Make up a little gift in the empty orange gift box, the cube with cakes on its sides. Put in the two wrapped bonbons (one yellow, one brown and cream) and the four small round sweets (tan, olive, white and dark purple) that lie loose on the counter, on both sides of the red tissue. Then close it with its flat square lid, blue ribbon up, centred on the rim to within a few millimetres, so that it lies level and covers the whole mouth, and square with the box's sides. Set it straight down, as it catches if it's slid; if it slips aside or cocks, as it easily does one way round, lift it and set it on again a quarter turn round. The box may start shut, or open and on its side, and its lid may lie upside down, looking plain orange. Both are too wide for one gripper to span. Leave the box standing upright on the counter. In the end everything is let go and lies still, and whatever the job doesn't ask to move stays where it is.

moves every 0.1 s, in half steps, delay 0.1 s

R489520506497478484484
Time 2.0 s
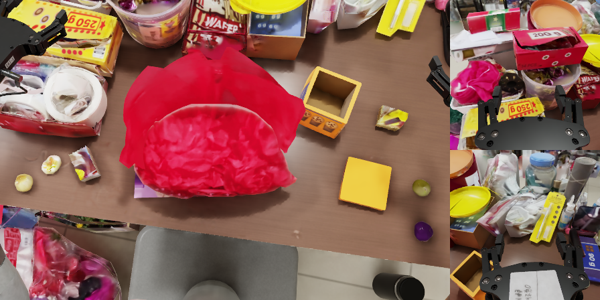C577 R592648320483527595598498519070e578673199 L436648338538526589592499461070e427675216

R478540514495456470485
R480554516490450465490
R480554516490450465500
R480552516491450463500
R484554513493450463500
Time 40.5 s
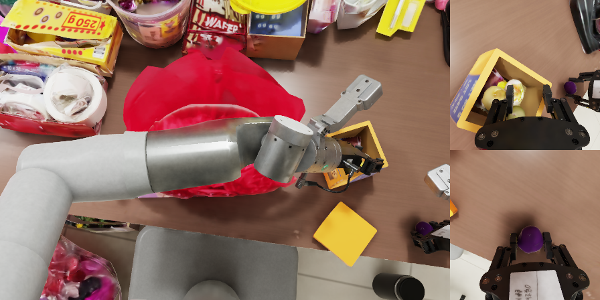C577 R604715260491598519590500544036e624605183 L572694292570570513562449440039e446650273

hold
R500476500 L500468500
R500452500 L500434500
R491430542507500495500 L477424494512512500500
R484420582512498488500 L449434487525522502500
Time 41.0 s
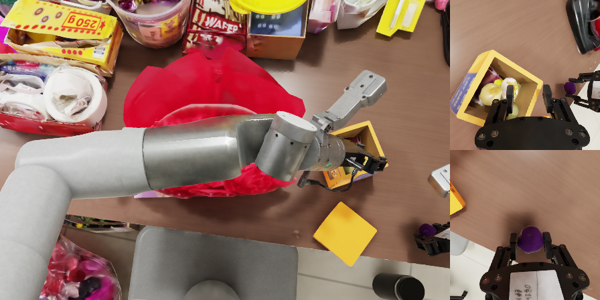C577 R604707261493598518590499543036e624605184 L570685291570570512560451436039e442648275

R472430615516492485500 L415458481533530504500
R466444628516490485500 L401472471538536505500
R460448627514488485500 L393480473537536512500e401472494
R458446626514486485500 L394478477537534514500e406468489
R439442611514478485500 L397476492538532518500
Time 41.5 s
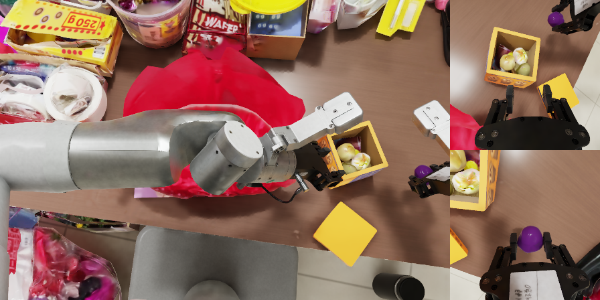C577 R595693290504596529585482549036e627605204 L546677285569571514538481410039e423640276

R424440595511470484500 L393480503539530523500
R400454532503458483500e490500577 L438486507523516514500
R387466480499448484500e488482557 L480494504507504503500
R421488470497468494500
R479492494500490498500 Le499488504
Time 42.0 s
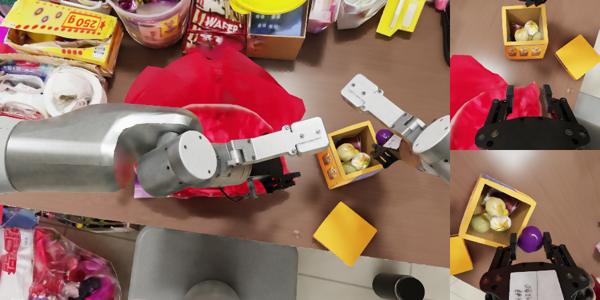C577 R573683296506594533562471573036e626602222 L533675285564575518527500404039e412632276

R499498504 Le499488506
hold
hold
hold
hold
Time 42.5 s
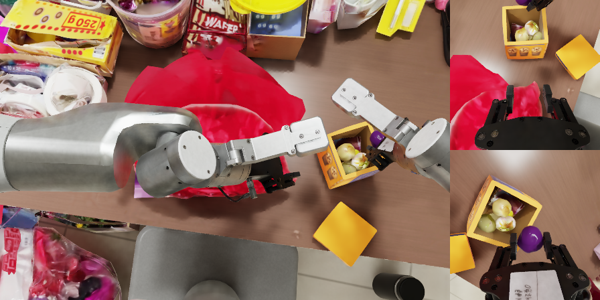C577 R573683297506594533562471573036e625601225 L533675285564575518527500404039e411631276

R486516515
R473532529
R479548520500500500500
R491554508
R500544498e490492524
R499528496e491482520
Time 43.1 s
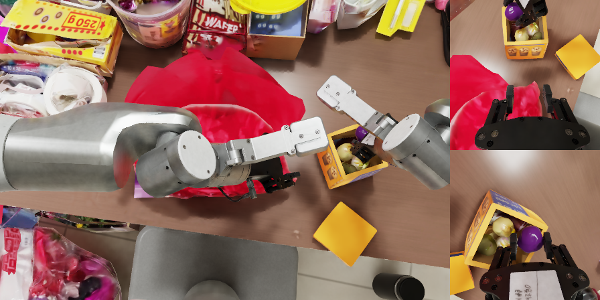C577 R569693301505594533563471572036e623603231 L533675285564575518527500404039e411631276

R504506501500500498514
R502500502500500498507
hold
hold
hold
